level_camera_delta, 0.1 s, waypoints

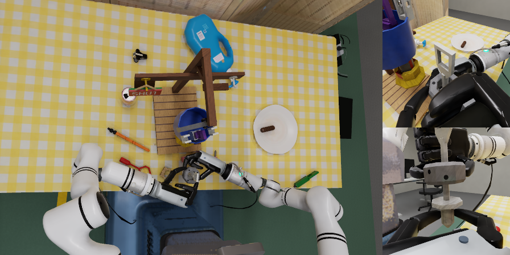R 211 891 -67, -82 -14 -56, -57 4 82, 16, tips -7 81 131, -5 121 138, -14 89 85, -32 88 81, -51 93 79. L 211 832 -67, 68 47 56, 63 2 -78, 49, tips 13 62 135, 15 131 143, 20 86 84, 37 87 77, 56 94 73. Camera 1032, 25 96 10, 97 -25 0

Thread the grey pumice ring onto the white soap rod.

R500500500500500500484t500499500i500499500 L500506500499500500451t500499500i500500500
